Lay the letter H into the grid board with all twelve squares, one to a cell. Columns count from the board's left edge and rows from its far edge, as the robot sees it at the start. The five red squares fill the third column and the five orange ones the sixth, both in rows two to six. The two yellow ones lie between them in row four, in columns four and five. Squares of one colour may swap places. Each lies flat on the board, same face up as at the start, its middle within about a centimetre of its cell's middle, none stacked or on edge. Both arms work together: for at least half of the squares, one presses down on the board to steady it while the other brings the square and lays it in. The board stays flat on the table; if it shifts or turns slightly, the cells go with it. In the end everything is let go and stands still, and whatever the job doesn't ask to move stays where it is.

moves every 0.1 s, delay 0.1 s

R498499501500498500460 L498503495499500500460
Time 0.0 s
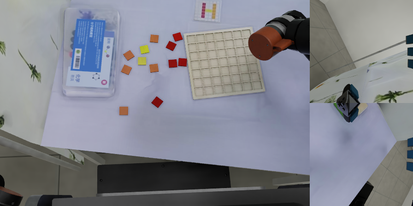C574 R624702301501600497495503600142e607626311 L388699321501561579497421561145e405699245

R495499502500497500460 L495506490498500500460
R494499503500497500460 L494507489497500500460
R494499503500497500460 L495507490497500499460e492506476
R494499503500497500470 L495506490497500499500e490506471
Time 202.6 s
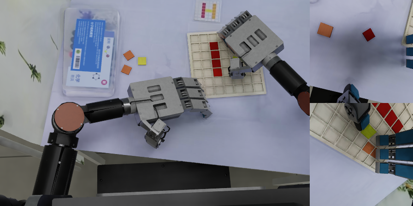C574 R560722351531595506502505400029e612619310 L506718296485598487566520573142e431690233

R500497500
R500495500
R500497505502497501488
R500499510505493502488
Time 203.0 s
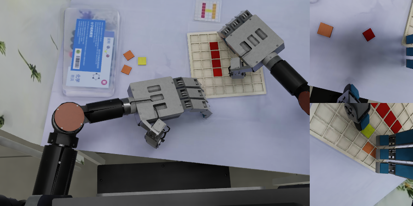C574 R559721351530595507504506400027e612619310 L506718296485598487566520573142e431690233

R502500511506492502500
R502501511505493502500
R501504507503496501500
R501507503
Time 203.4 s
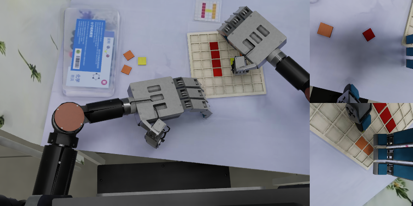C574 R559721355525595517514514402017e614622310 L506718296485598487566520573142e431690233

R502505501
R502502500
R503501500
R504501500
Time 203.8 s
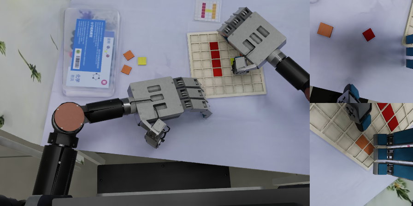C574 R560722356525595517514514402017e615623310 L506718296485598487566520573142e431690233

R502498500
R501496500
R497493498500501500527
R493490496500501500527
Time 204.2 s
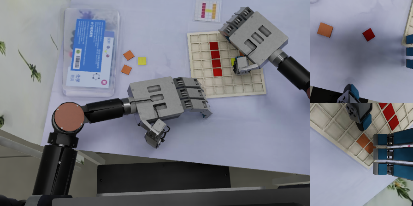C574 R561722356526595517514514402024e615622310 L506718296485598487566520573142e431690233

R492489495500500500511
R492489495
R493491496
R497490498500500500535
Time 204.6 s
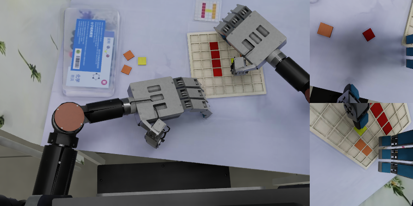C574 R558717353526595517514514402042e614618310 L506718296485598487566520573142e431690233

R499487500500500500535
R500486501500500500514
R500486501
R500490501
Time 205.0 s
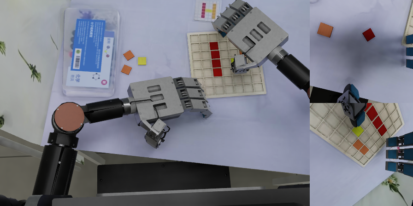C574 R557712353526595517514514402075e614614310 L506718296485598487566520573142e431690233

R500496500
hold
hold
hold
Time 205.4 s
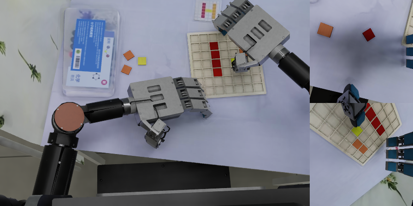C574 R557710353526595517514514402075e614612310 L506718296485598487566520573142e432690233

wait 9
L500497499e500500500
L500488499e503498502
L500486500e504498502
L500493501e502499501
hold
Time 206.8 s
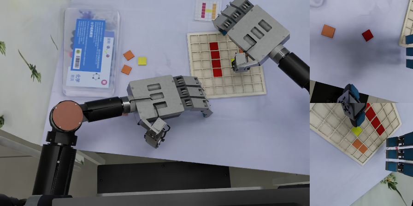C574 R557710353526595517514514402075e614612310 L506715296485598486566520573142e432689234

hold
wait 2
L500499499500500499500e499501499
L502497495500501496500e499501495
L504494491499501493500e500501490
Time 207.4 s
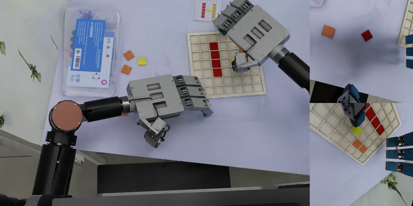C574 R557710353526595517514514402075e614612310 L506714295487598487567518572142e432689232

L506489488498500490500e500501485
L506485486498499487500e500502481
L505483485498498485500e499501477
L503480485498497483500e499500475
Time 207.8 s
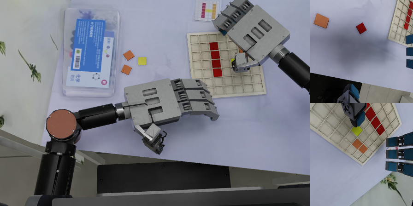C574 R557710353526595517514514402075e614612310 L509707289507599486568506573142e433690225

L500477487498496482500e499499473
L496475490498494481500e500498471
L491474492499492480500e500496469
L486475495499490481500e499494467
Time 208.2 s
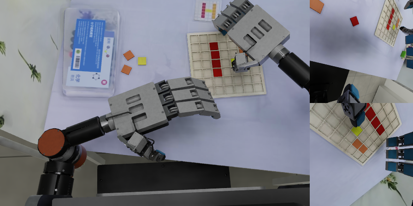C574 R557710353526595517514514402075e614612310 L508697285533593487562489578142e433689215

L481476499498488482500e499493468
L476478501497486483500e499491468
L471482503497485484500e499489469
L468485504498484485500e500488471
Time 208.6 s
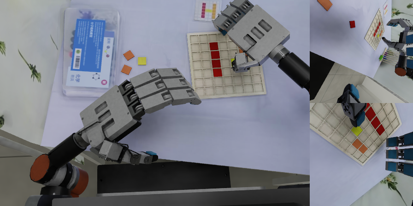C574 R557710353526595517514514402075e614612310 L497685286562578497536474589141e433685200

L467488504498484487500e499488473
L467492503497485490500e499488476
L468495503497486492500e500488479
L470497502497488492500e500490483
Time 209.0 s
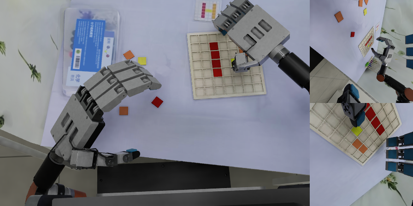C574 R557710353526595517514514402075e614612310 L482681287573567512509472596141e434680189

L475498501497490494500e499492487
L482499501498493496500e500493490
L490500500499496498500e500496495
L496500500e499498497
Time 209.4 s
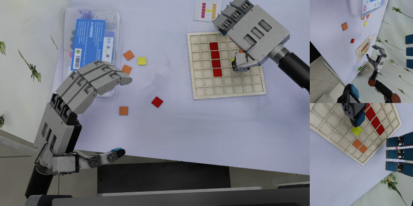C574 R557710353526595517514514402075e614612310 L474681287576563519497474597142e434677185

hold
hold
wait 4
R496501499500499500500e500501500
R484504496499497500500e498506501
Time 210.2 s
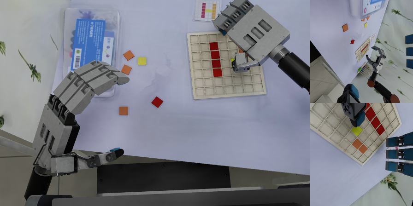C574 R557710353526595517514514402075e614612310 L474681287576562519496474597142e434677184

R469507491498496501500e495512502
R456509488497495501500e493518503
R446509485497493501500e491522502
R440506484497493501500e490526502
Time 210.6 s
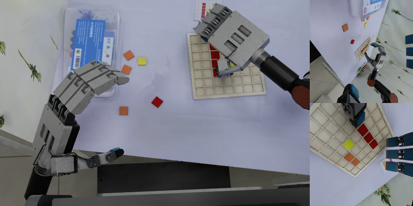C574 R542713348525595516521511403075e612618310 L474681287576562519496474597142e434677184

R439504484497494501500e490529501
R441501486496494502500e489531499
R446499489496495502500e490532498
R453498493497497502500e491533496
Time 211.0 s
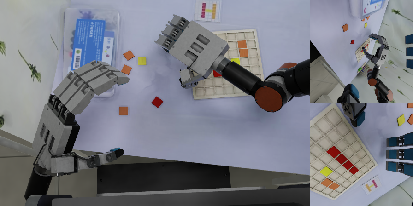C574 R517715342523596514531507405076e608630310 L474681287576562519496474597142e434677184

R461499496497498501500e492532495
R470500499496498501500e493529494
R478501501496499501500e495525494
R485503502497500500500e495521494
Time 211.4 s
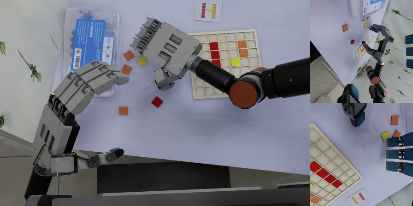C574 R501715340522597511535503406076e604643308 L474681287576562519496474597142e434677184

R490503501e496516495
R495502501498500500500e498509497
R498501500e499503499
hold
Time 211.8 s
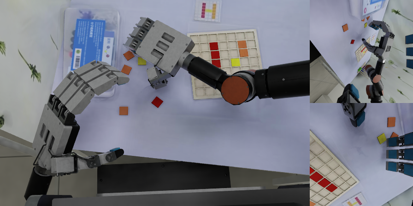C574 R498716341523597509535500406076e603649306 L474681287576562519496474597142e434677184

hold
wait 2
R497504496
R494508492
R494508492
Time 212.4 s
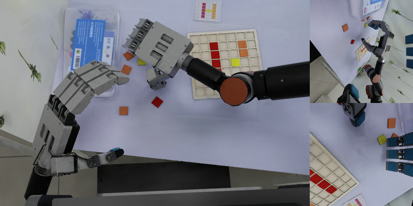C574 R497717339523597508535500406076e602650305 L474681287576562519496474597142e434677184

R497508496e491492500
R500508499e492490501
R501503501
hold
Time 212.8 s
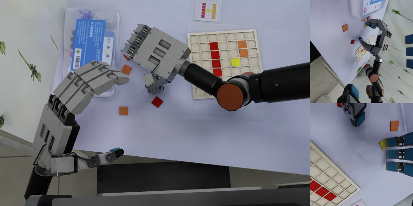C574 R496720338522597508535500406076e600649305 L474681287576562519496474597142e434677184

R505500502
R510500504
R512501505
R513501505e507490504
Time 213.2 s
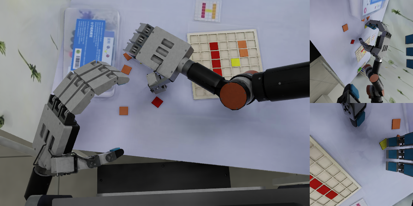C574 R498720339522597508535500406076e601648306 L474681287576562519496474597142e434677184

R514500506e507489505
R514500507
R510501504
R511500504
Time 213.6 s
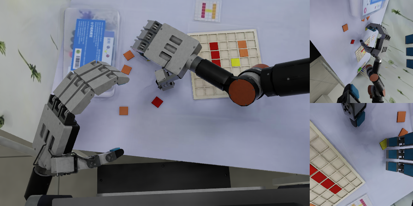C574 R503720341522597508535500406076e605645307 L474681287576562519496474597142e434677184

R513500505
R514501506
R514501506
R513500505
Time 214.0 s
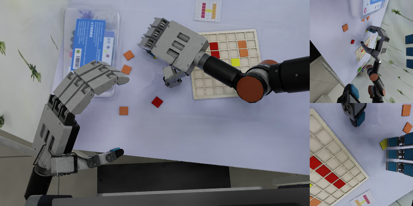C574 R509720343522597508535500406076e610644309 L474681287576562519496474597142e434677184

R512500505e506491503
R513500505e506491503
R514500506
R513501506
